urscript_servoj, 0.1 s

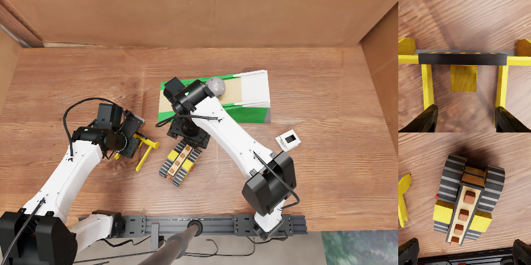R joints 39 111 103 -86 -12 57, 262 2 162, -15 14 -98, -34 -94 -8, 71. L joints -8 81 52 -47 4 21, 275 204 89, 22 -11 -97, -48 -88 -1, 45. Camera 53 -33 850, 33 0 -95, -1 -100 0
servoj([0.6739, 1.9388, 1.8055, -1.5041, -0.2176, 1.0001]) # right
rq_move(50) # right
servoj([-0.1336, 1.4116, 0.9042, -0.8276, 0.0690, 0.3706]) # left
rq_move(123) # left

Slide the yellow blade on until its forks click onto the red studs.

servoj([0.6571, 2.0001, 1.8540, -1.5164, -0.2534, 1.1726]) # right
rq_move(46) # right
servoj([-0.1213, 1.4238, 0.9299, -0.8401, 0.0809, 0.3796]) # left
rq_move(122) # left
